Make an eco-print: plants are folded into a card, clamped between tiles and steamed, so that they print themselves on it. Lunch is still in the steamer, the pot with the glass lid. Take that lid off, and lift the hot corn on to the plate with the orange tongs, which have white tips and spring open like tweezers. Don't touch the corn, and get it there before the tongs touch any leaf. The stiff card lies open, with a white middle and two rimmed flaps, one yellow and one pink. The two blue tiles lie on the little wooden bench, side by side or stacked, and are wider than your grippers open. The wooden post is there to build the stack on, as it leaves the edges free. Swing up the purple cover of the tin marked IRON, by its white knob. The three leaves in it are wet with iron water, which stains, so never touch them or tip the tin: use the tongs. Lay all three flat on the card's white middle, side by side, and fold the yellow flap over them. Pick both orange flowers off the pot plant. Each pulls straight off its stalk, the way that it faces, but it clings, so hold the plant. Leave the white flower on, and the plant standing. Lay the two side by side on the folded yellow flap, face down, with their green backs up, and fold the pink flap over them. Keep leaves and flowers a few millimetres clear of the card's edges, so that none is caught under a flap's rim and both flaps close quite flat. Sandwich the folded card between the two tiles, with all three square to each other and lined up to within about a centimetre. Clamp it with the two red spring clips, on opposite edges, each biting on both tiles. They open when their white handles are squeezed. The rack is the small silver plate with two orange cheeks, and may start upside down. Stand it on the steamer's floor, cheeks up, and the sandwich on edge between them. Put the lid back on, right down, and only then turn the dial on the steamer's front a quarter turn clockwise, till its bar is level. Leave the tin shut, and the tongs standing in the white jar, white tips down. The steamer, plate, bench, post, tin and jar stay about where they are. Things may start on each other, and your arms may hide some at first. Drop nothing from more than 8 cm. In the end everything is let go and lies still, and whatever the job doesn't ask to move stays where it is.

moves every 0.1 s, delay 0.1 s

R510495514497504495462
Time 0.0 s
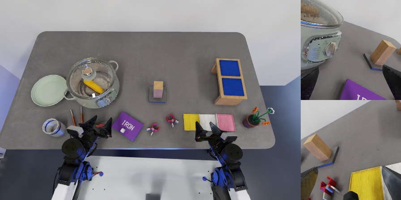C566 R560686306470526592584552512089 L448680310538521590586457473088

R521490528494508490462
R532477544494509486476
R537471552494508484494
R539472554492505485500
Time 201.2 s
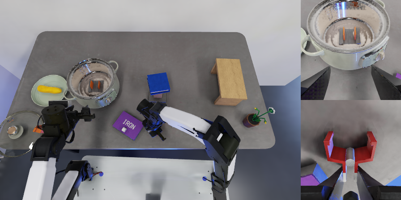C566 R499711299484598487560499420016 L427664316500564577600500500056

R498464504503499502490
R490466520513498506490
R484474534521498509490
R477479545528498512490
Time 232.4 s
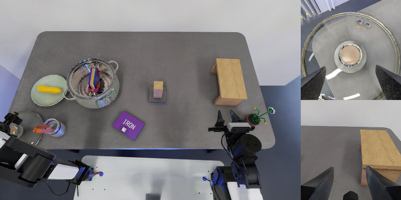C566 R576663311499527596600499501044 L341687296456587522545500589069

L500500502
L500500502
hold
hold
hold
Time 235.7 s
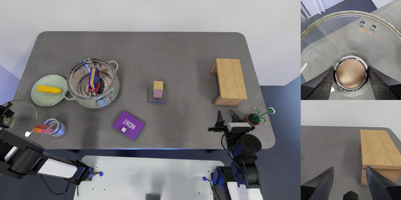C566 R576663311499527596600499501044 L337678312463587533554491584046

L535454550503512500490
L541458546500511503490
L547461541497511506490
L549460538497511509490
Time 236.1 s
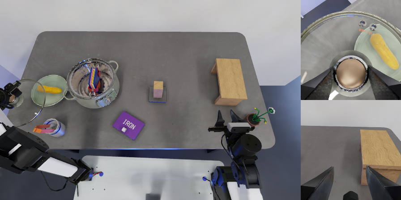C566 R576663311499527596600499501044 L351667329470588538566491574046

L552463536498513510490
L553467534499514509490
L555472531500516507490
L557476529501518506490
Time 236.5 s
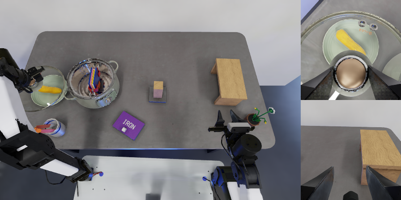C566 R576663311499527596600499501044 L378658345473588540583500556046

L559480527502520505490
L561483527503522503490
L562486526503523502490
L563489526503524500490
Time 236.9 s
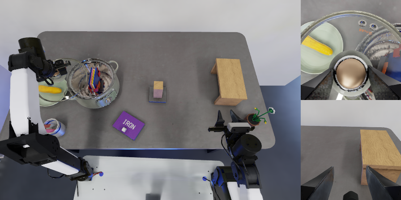C566 R576663311499527596600499501044 L400656353483588545594501534046

L557494524503523499490
L551495521503520499490
L533502516504513501490
L520508512505508501490
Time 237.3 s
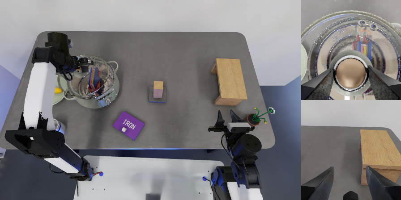C566 R576663311499527596600499501044 L425659360500589546600498503046

L505510508505503501490
L499505507506501501490
L498494507507500501490
L498487507507500501490
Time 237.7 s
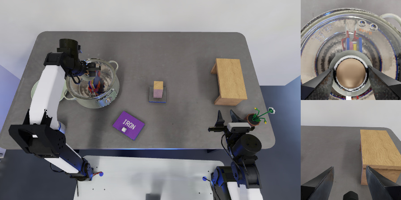C566 R576663311499527596600499501044 L427667360501590544600499501046

L498486506506500501490
L498486505506500501490
L498486505505500501490
L498486505505500501490
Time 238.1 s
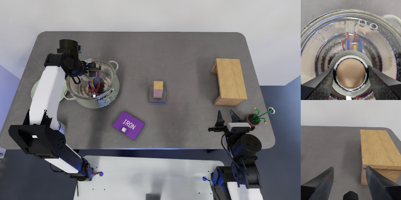C566 R576663311499527596600499501044 L427667361501589546600499500046

L498488504505500501490
L498493502503500501490
L498497501
L499500501
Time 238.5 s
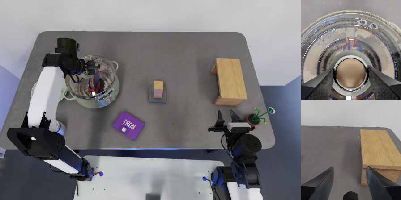C566 R576663311499527596600499501044 L426664362501587549600499500046

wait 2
L500504500
L500508500
L500511500
L500510500
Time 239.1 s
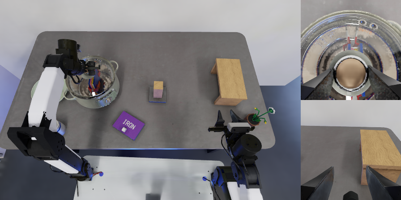C566 R576663311499527596600499501044 L426666362500587549600499500046

L500508501
L500508501
L500505500501500500525
L501504499500500499525
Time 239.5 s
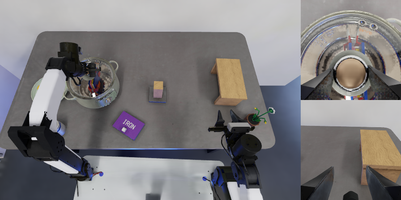C566 R576663311499527596600499501044 L426668362500586551600500500048

L501505497498500499518
L502512493494500499500
L502513492494500499500
L502514491494500499500
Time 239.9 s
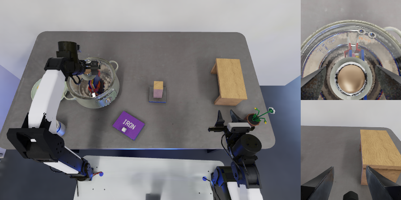C566 R576663311499527596600499501044 L426666364500584554600500501069

L502511493495500499500
L502506496497500499500
L501503498
hold
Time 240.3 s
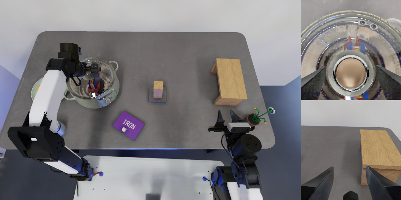C566 R576663311499527596600499501044 L426669362500586550600500500069

hold
hold
L500490494
L501479487
L501471483
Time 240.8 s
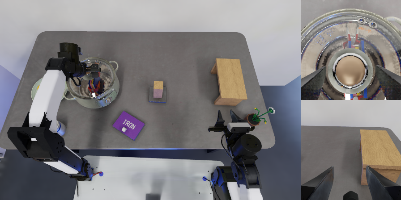C566 R576663311499527596600499501044 L426668361500587550600500500069

L501470483
L500472482
L500473481
L500483487
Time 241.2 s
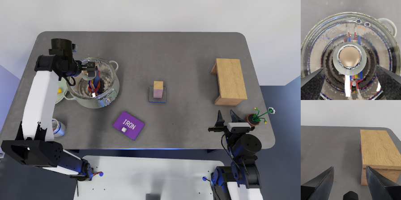C566 R576663311499527596600499501044 L426656355500586550600500500069

L500494494
hold
hold
hold
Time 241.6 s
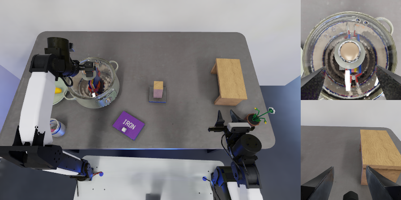C566 R576663311499527596600499501044 L426653352500587550600500500069

L508506487502491501460
L516513474503483501460
L524516465508474502469
L527519462512468502488
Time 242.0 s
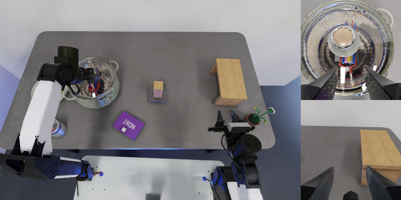C566 R576663311499527596600499501044 L432658345493586550599501512031

L532524467514466506500
L533526474515466510500
L531529480519470514500
L528529482522473517500
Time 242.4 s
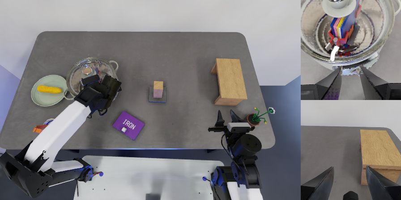C566 R576663311499527596600499501044 L448671330463575555587507549024

L523527487525480516500
L519524489527486515500
L512517495524493511500
L507513498520497508500
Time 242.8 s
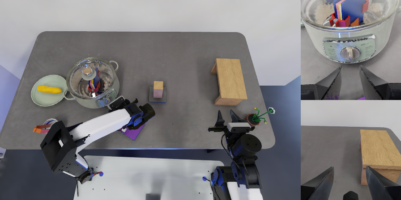C566 R576663311499527596600499501044 L458684325441549564575506566024

L496507507513499505500
L488507514508500503500
L490501512504500502500
L496497506502501503500
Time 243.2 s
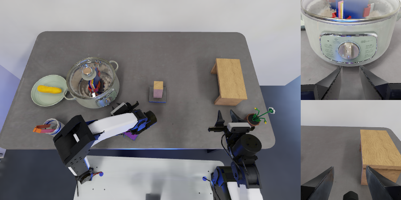C566 R576663311499527596600499501044 L456688327438541567573499568024

L499495501501502503500
L498496501501501503500
L498496501501501503500
L498496500501501503500
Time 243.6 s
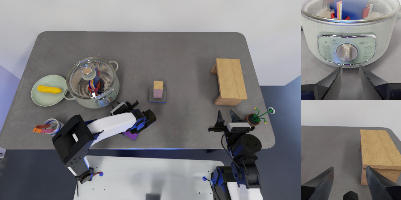C566 R576663311499527596600499501044 L456688328439540568574498567024

L498497500
L499498500
hold
hold
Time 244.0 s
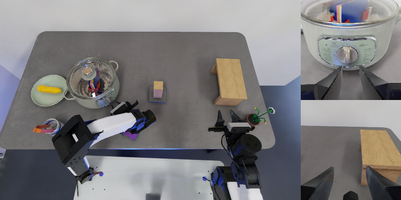C566 R576663311499527596600499501044 L456687328439539569574499567024

hold
L490504506500501500500
L481509512500503500500
L483509515
L491506515
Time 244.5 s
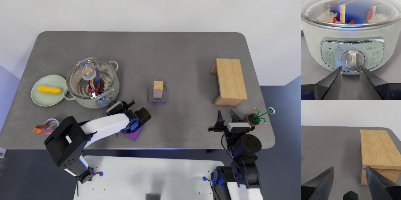C566 R576663311499527596600499501044 L450689330439539569575500566024

L494505512
L495505511
L498503507500501499482
L499502504500500498482
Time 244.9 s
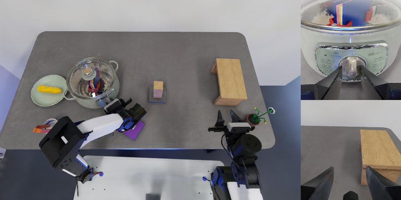C566 R576663311499527596600499501044 L448690334441538571577501564015

L498502502500499499492
L498502502500499499492
L497502502500499499492
L497502502
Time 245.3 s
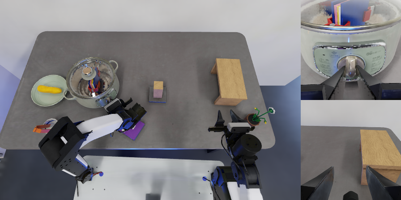C566 R576663311499527596600499501044 L448690335441538571577501563015

L498502502
L498502501
L498502501
L498502501
L498502501
L498502501
L498502501
L498502501495502505490
L498502501489506511490
